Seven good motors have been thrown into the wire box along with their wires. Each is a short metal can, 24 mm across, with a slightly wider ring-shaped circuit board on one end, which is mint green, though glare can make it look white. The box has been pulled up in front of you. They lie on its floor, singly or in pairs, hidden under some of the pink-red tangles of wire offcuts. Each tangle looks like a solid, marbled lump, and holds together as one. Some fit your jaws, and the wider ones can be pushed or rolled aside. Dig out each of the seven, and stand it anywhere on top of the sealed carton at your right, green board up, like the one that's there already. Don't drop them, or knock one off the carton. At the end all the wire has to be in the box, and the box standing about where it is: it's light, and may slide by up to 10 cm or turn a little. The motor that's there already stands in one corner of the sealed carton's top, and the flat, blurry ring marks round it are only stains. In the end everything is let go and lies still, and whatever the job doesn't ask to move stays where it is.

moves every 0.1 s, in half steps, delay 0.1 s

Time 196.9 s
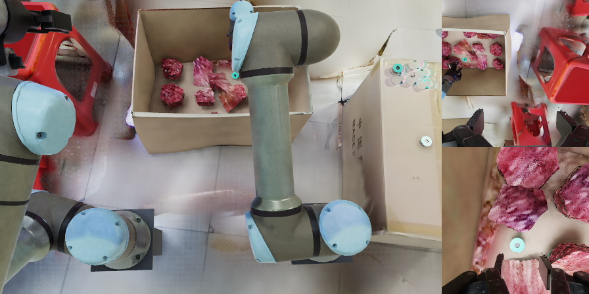C573 R519815437500600499525499403046 L418644356499588547400501496088

R502496504
R500496502
hold
hold
hold
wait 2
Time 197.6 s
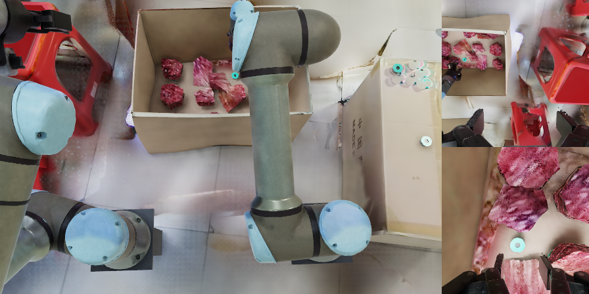C573 R519814437499600500525500403046 L418644356499588547400501496088

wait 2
R500512500
R498524500
R498536500
R496538498
R496538498
R496538498
R498528498
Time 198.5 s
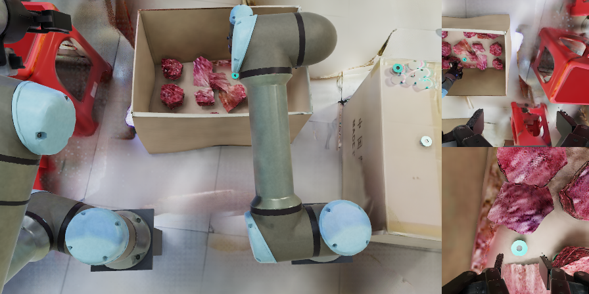C573 R518821437499600500525500403046 L418644356499588547400501496088

R498528496
R496530496
R496538496
R496536498
R498536498
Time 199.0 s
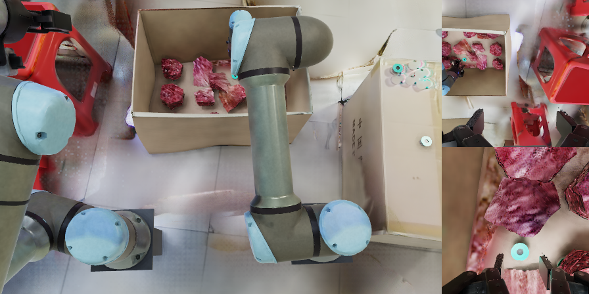C573 R518827437499600500525500403046 L418644356499588547400501496088

R498532498
R498530496
R498526496
R498526496
R498522498
